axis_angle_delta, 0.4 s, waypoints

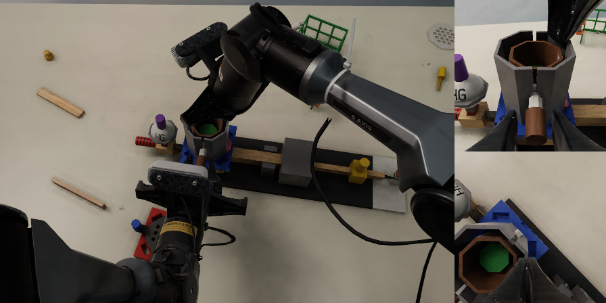R 348 18 148, 22 15 -96, 57 -82 0, 2. L 271 56 105, 92 -15 -35, -17 -99 0, 29. Camera -4 23 705, 44 -2 -90, -1 -100 1

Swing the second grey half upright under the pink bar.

right position: -0.5 -0.2 1.7; rotation: 0.97 0.21 0.13 0.4; gripper: 1.7
left position: -3.2 0.3 1.3; rotation: -0.64 0.54 -0.55 0.2; gripper: 3.0
